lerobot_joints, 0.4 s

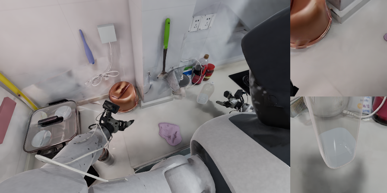R joints -110 -75 129 -103 -66 -56 1, 357 -392 345, 91 40 -11, 41 -91 0, 121. L joints 84 42 -45 -122 12 -24 40, 356 328 498, 63 -63 -45, -71 -70 -1, 120. Camera 18 320 1071, 58 -20 -79, -34 -94 -1
{"right_j1.pos": -110.4, "right_j2.pos": -75.3, "right_j3.pos": 129.1, "right_j4.pos": -103.3, "right_j5.pos": -66.3, "right_j6.pos": -56.1, "right_j7.pos": 1.4, "right_grip.pos": 100, "left_j1.pos": 84.3, "left_j2.pos": 41.9, "left_j3.pos": -45.3, "left_j4.pos": -122.0, "left_j5.pos": 12.5, "left_j6.pos": -23.6, "left_j7.pos": 40.4, "left_grip.pos": 100}

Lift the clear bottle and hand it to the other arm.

{"right_j1.pos": -112.4, "right_j2.pos": -72.0, "right_j3.pos": 125.5, "right_j4.pos": -99.3, "right_j5.pos": -70.0, "right_j6.pos": -53.3, "right_j7.pos": -7.9, "right_grip.pos": 100, "left_j1.pos": 87.0, "left_j2.pos": 40.6, "left_j3.pos": -51.7, "left_j4.pos": -119.4, "left_j5.pos": 12.2, "left_j6.pos": -26.7, "left_j7.pos": 37.5, "left_grip.pos": 100}
